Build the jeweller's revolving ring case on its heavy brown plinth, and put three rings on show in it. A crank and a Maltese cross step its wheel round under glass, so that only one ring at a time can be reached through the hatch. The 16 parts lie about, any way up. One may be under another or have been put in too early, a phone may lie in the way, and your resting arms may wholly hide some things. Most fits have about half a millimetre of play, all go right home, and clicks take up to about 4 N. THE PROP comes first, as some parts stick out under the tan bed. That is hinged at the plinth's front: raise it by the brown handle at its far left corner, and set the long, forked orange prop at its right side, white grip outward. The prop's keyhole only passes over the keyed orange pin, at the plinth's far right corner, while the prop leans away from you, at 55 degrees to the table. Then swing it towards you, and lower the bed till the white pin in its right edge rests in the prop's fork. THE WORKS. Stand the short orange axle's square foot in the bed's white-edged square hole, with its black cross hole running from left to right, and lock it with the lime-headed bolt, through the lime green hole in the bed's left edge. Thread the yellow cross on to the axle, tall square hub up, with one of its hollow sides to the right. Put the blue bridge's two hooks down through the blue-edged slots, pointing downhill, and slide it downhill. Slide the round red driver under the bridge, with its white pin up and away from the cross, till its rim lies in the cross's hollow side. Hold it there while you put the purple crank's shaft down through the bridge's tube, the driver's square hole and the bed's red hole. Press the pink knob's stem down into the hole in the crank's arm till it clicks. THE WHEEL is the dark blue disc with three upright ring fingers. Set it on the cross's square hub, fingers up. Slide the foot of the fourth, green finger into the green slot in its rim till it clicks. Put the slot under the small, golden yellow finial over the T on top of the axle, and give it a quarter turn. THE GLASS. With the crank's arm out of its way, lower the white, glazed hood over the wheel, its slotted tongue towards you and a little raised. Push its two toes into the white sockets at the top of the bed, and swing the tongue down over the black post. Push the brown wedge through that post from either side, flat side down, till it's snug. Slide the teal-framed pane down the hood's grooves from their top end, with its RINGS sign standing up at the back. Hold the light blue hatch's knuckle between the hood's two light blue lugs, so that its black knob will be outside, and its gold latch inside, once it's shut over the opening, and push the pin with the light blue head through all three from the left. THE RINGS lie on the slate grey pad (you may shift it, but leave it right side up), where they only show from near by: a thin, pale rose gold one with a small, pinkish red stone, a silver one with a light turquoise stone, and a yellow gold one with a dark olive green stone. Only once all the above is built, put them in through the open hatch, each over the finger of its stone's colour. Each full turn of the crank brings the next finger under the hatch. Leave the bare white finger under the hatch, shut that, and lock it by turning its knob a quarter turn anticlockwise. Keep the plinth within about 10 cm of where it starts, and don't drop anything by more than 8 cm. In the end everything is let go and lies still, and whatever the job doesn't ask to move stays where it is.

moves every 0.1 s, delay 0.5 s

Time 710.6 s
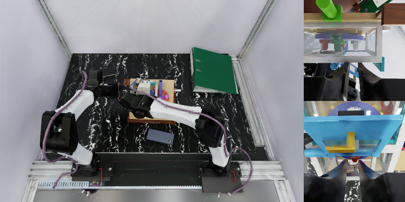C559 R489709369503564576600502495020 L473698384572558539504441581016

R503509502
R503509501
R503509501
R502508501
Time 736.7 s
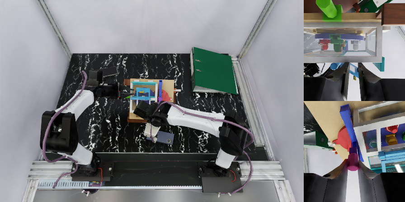C559 R509701363501582557404484525017 L473698384572558539504441581016

R497503504499527514490
R498504504499527514504
R499504504499527514500
R500505504499526514490
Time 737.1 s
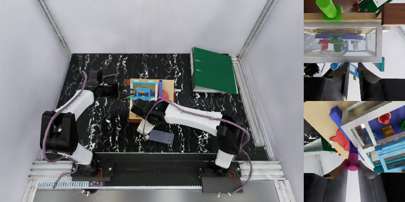C559 R506700364499582557414470541017 L473698384572558539504441581016

R500505505499527514490
R501505506499527514490
R501504507499528515504
R501504507499528515490
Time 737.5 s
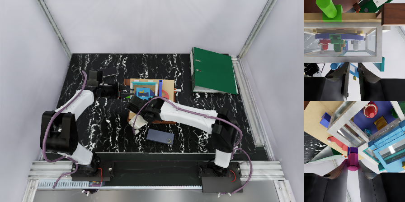C559 R504698365498582557431457558017 L473698384572558539504441581016

R501504508499528515494
R502504508499528515494
R503505508499527515494
R503505508498527516490
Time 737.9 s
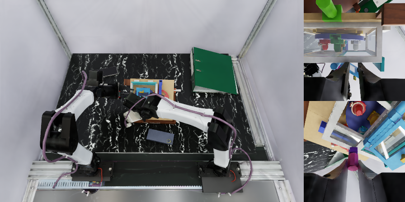C559 R503697366498582558452448571017 L473698384572558539504441581016

R503505508498527516490
R503505509498528516504
R504505509498528515500
R504505508498528515490
